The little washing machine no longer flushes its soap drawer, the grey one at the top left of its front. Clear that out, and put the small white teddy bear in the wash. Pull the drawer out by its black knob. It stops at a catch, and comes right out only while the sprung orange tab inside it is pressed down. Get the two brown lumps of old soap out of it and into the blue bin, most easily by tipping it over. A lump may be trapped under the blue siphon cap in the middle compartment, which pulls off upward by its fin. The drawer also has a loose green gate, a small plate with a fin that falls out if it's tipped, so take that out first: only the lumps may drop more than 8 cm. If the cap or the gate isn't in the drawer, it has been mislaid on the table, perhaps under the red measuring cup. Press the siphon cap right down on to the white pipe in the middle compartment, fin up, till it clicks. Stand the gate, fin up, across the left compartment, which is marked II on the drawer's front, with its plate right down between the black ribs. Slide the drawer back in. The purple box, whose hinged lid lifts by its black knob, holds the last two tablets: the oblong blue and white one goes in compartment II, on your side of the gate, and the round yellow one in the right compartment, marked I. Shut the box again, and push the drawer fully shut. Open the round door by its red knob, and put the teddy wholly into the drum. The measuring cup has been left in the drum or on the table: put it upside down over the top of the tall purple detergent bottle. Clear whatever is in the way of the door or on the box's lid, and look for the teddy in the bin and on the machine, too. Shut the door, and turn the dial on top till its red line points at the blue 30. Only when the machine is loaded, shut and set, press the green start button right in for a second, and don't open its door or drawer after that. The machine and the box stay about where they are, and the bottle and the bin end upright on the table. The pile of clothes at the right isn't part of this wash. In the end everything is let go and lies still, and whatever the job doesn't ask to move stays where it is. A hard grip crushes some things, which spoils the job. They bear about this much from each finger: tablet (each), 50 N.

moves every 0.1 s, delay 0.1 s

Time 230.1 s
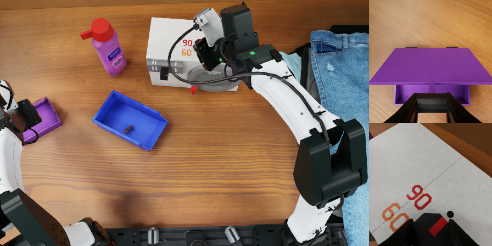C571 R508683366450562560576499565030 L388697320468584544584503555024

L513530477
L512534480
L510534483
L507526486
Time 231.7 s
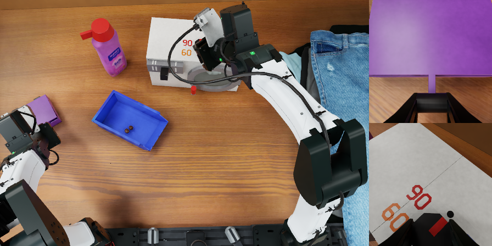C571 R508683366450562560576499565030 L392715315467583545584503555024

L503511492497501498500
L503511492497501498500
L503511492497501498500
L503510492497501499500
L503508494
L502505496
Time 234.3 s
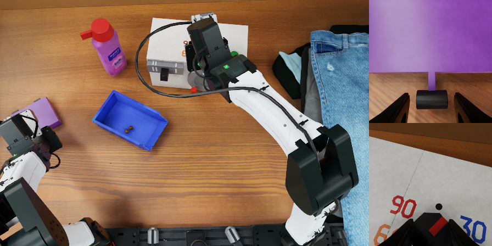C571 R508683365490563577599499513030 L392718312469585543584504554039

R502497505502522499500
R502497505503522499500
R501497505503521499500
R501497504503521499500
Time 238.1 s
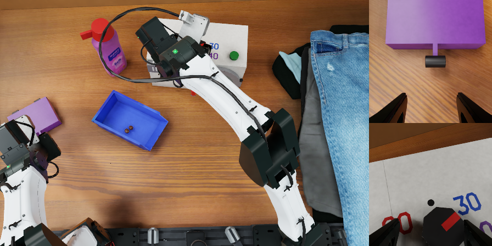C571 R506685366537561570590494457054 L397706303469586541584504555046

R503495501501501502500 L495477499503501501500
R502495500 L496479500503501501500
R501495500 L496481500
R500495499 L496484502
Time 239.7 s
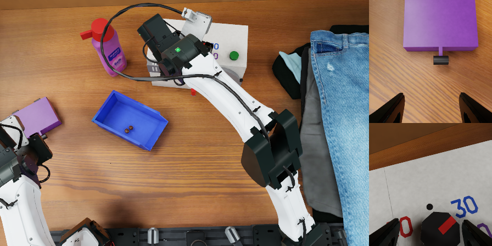C571 R507682366536561570590497456054 L395697301468584544584503554048

R501504500
R500504500
R500504500
R500504500
R500504500
R499500500
R498497500
R495487497
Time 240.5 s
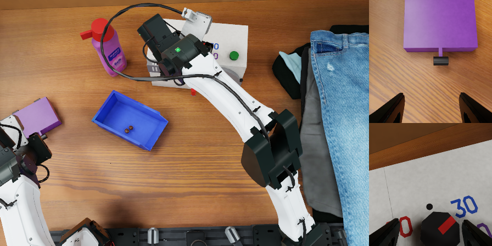C571 R507683365537562569590495456054 L395697301469584544584503554048

R490476496
R486470493
R485472489502500502500
R489480489500495502500
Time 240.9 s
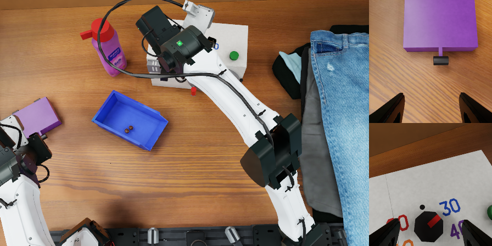C571 R507672362537562569590494457054 L395697301469584543584503554048

R496486492499491502500
R509491494496484501493
R519487492494479501493
R528487494493476501490
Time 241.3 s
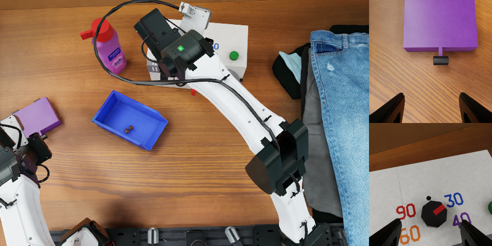C571 R508671360528564572594496467048 L395697301469584543584503554048

R528492495492473500493
R522504494490471499486
R516513493489469499488
R512516494490469500481
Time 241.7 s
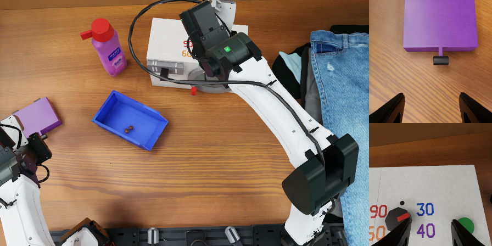C571 R520670360512569572599495489031 L395697301469584543584503554048

R509514494492471501486
R504509494494475502494
R500505494495478502491
R498502494496481503491
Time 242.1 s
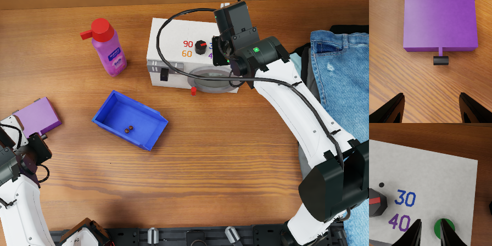C571 R527675359497575566599494511011 L395697301469584543584503554048

R499501495497484503500
R499500496498486503500
R499499497499488503500
R499498497499489504494
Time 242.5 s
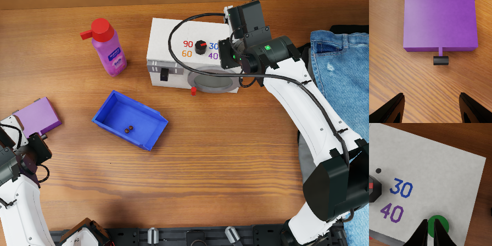C571 R529678359489577563597495522006 L395697301469584543584503554048

R500498496499489504494
R499497497500491504500
R496495497500493503500
R494494497501494503500
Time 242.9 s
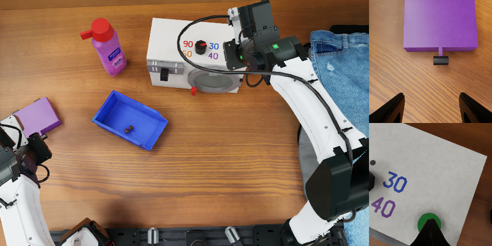C571 R531679359486578561596496528000 L395697301469584543584503554048

R494493497501496503500
R495494497501497503500
R495493497501497503500
R496494498501498503500
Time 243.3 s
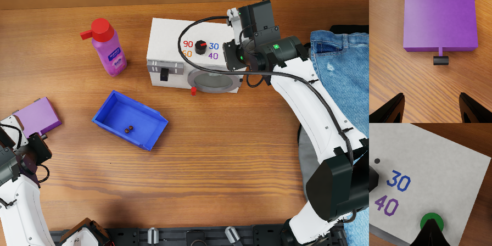C571 R530678358483578561595497531000 L395697301469584543584503554048

R497497499
hold
hold
hold
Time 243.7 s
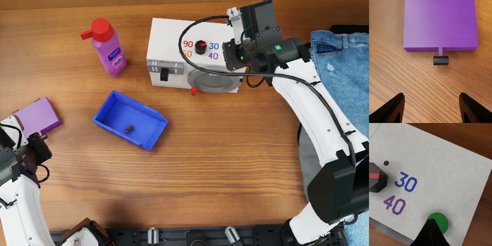C571 R529677358481577561595498532000 L395697301469584543584503554048

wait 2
R504506501
R506511501
R506513500
R503511500
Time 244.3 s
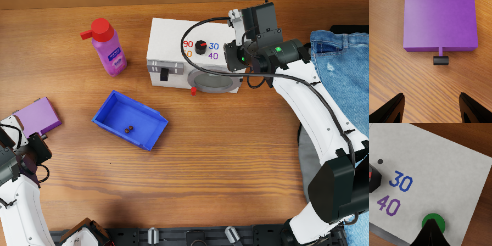C571 R531680358481577561595498531000 L395697301469584543584503554048

R500508500
R499508499
R500508499
R500509499
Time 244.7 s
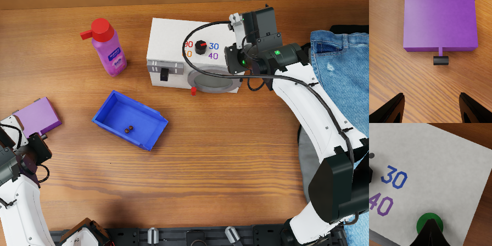C571 R531683359481576562595499531000 L395697301469584543584503554048

R500510499
R500510498
R500508498
R500508498
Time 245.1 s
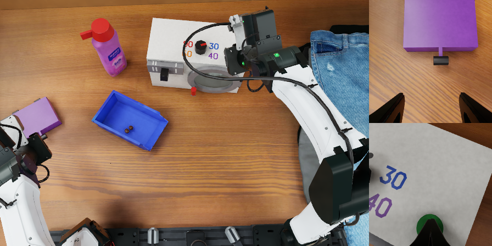C571 R531683359481576562595499531000 L395697301469584543584503554048

R500508498
R500508498
R500507498
R500507498
R500506499
R500506499
R500505499
R500505499
R500505499
R500505499
R500505499
R500505499
R500505499
R500505499
R500504499
R500504499
R500504499
R500504500
R500504500
R500504500
R500504500
R500504500
R500503500
R500503500
R500503500
R500503500
R500503500
R500497500
R500490500
R500475499500500500514
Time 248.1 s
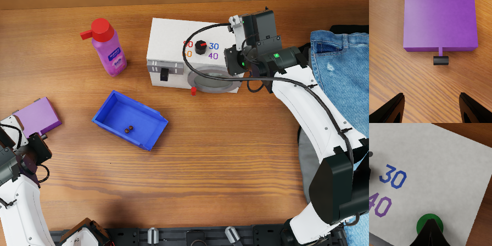C571 R531684359481577561595498532000 L395697301469585543584503554048

R500462497501500500508
R498451496504500501521
R496440498508500502515
R495432500512500503526
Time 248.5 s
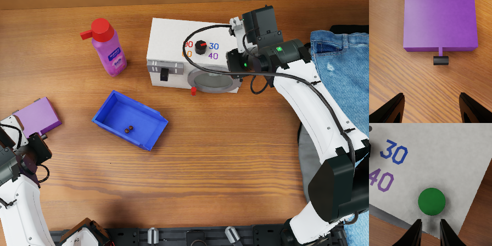C571 R533682352484585551595499532024 L395697301469585543584503554048

R496427500514500504519
R495431500515500504516
R494431501516500505508
R494435503517500505500
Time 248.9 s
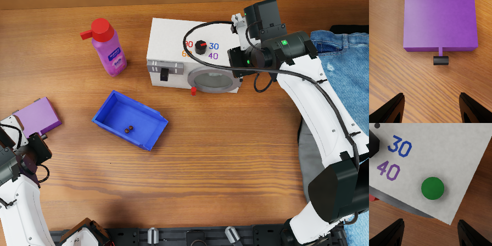C571 R533677349484586548595499532050 L395697301469585543584503554048

R495439504517500505500
R495442505517500505500
R495443505516501505500
R495444505516501505500
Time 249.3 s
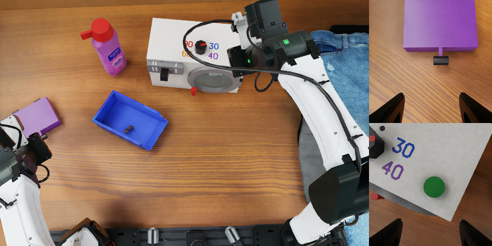C571 R533676349484586549595499532050 L395697301469585543584503554048

R495444505516501505500
R497450503515501504500
R499464503511501503500
R500483502505501501500
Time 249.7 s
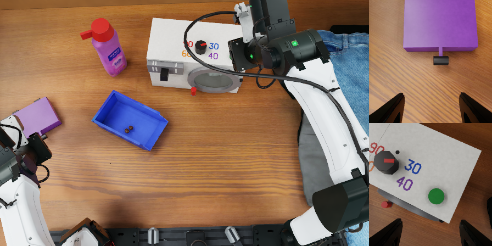C571 R532663351481578560595499532050 L395697301469585543584503554048

R501498502
R500504501
R500504501
R500504501
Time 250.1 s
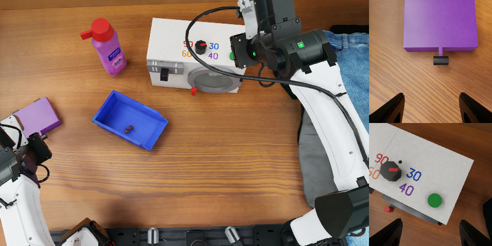C571 R532662351481577561595498531050 L395697301469585543584503554048

R500504501
R500504501
R500504501
R500504501
R500504501
R500504501
R500504501
R500503500
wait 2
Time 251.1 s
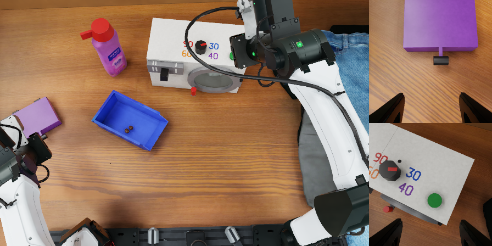C571 R532662351481577561595498531050 L395697301469585543584503554048

hold
hold
hold
hold
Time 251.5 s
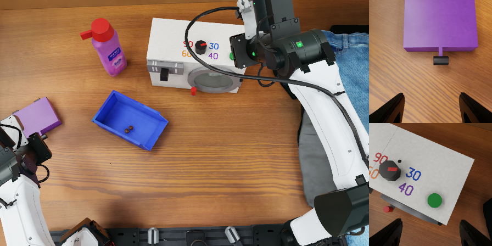C571 R532662351481577561595498531050 L395697301469585543584503554048

hold
hold
hold
hold
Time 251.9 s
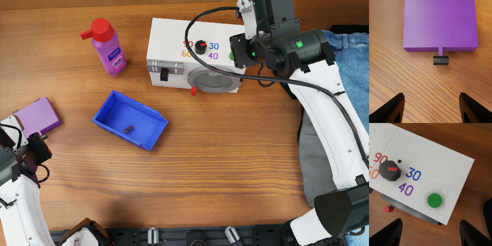C571 R532662351481577561595498531050 L395697301469585543584503554048

done
